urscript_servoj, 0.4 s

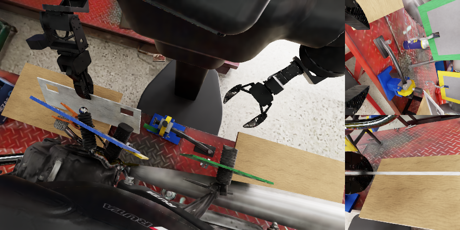R joints 90 -34 -24 -147 -133 -8 -19, 153 -303 233, 56 19 -81, -82 2 -57, 5. L joints 70 41 -12 -100 3 -38 6, 55 202 154, 71 -50 -50, -57 -82 0, 104. Camera 246 31 926, -16 -5 -99, -30 95 0
servoj([1.5654, -0.5994, -0.4244, -2.5731, -2.3181, -0.1320, -0.3275]) # right
rq_move(242) # right
servoj([1.2160, 0.7218, -0.2031, -1.7480, 0.0489, -0.6638, 0.0971]) # left
rq_move(3) # left

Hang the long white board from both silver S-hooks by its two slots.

servoj([0.9091, -0.6378, 0.2138, -2.6717, -1.8291, -0.5486, -1.0857]) # right
rq_move(255) # right
rq_move(0) # left
